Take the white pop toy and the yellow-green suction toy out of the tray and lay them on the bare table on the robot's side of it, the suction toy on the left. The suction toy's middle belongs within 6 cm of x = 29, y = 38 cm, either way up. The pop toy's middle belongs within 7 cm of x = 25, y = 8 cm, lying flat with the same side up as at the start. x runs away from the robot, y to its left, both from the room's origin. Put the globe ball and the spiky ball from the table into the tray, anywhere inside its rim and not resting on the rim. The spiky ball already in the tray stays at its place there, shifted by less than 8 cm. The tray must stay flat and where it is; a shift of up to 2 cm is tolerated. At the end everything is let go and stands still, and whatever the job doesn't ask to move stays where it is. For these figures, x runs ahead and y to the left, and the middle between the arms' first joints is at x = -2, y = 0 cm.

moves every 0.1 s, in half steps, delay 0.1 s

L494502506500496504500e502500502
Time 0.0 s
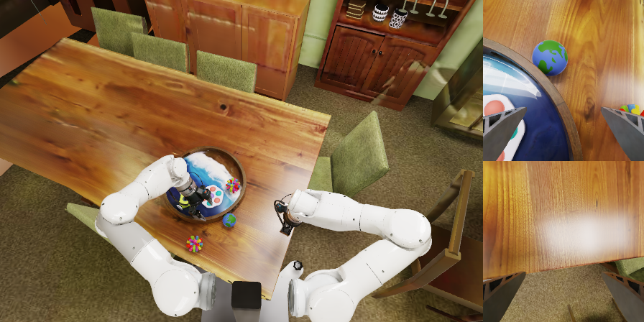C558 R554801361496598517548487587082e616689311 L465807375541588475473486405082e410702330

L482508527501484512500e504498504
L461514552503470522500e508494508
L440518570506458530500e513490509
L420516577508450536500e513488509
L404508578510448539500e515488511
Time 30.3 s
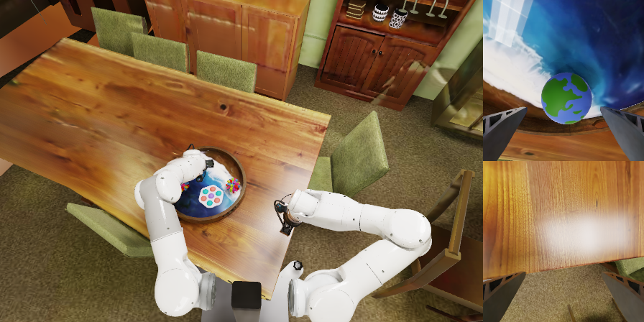C558 R554801361496598517548487587082e616689311 L451813443497587549401503490081e440696347

L496496498
hold
hold
L498498502
L498498502
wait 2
L489506477494496496500e488494495
L469522416473484484500e461486480
L467536346452474469500e432478464
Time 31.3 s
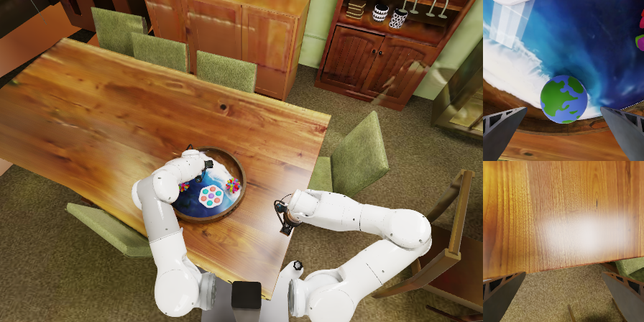C558 R554801361496598517548487587082e616689311 L449813438498589545401505487081e437694345

L491526312443472457500e417478451
L526508324449478453500e425484450
L529502374464486466500e450494465
L517496451487494485500e479498485
L508498492
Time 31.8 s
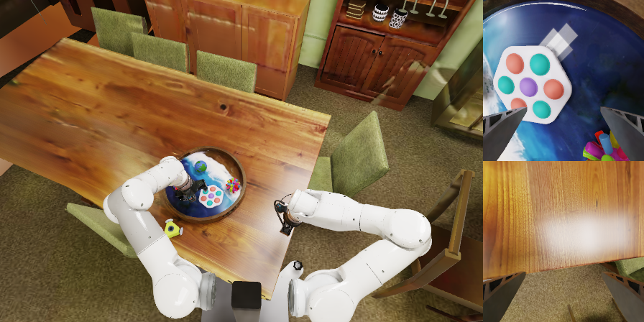C558 R554801361496598517548487587082e616689311 L449817402523597510410525464081e422690336

hold
hold
hold
hold
hold
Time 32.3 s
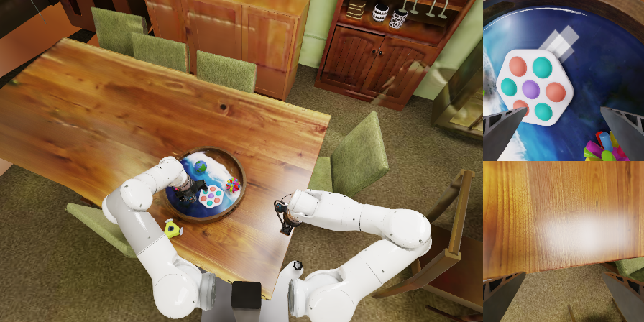C558 R554801361496598517548487587082e616689311 L450816401524597510411526463081e421690335

hold
L510506499500502500468
L520512501500504500468
L524518501498504500481
L520520501
L510524501
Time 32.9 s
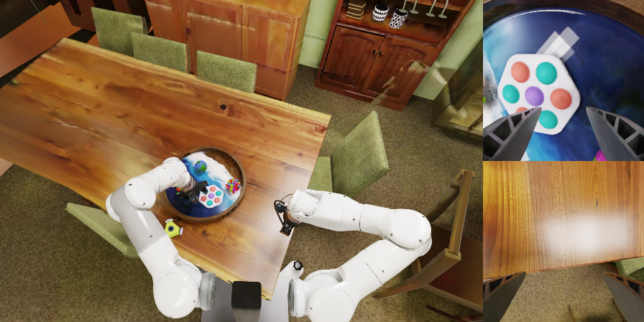C558 R554801361496598517548487587082e616689311 L453819401524597509410525465049e423691337

L504526502
L500522502
L502518502
L502512502
L500508500
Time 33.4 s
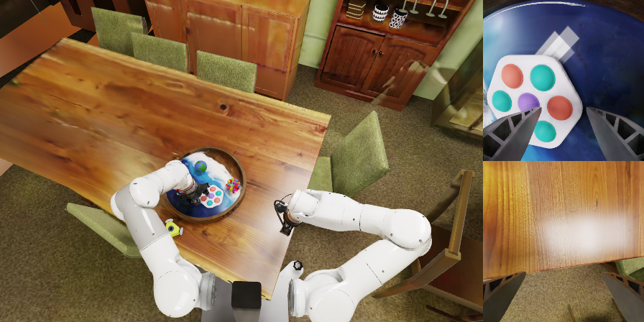C558 R554801361496598517548487587082e616689311 L454825401524597509410525465049e424695339

L500504502
L502504502
L502504502
L502504502
L500504502502500500460
